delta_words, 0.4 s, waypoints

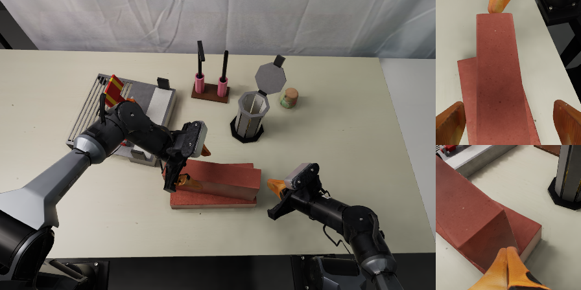R 169 694 211, -59 60 54, 76 20 62, 0. L -5 649 230, 67 73 -18, -21 -5 -98, 79. Camera 847, 5 91 41, 100 -5 0

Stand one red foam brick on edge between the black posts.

R right 0 tipaway 0 L left 1 down 4 away 17 tipaway 2 ccw 3 open 1
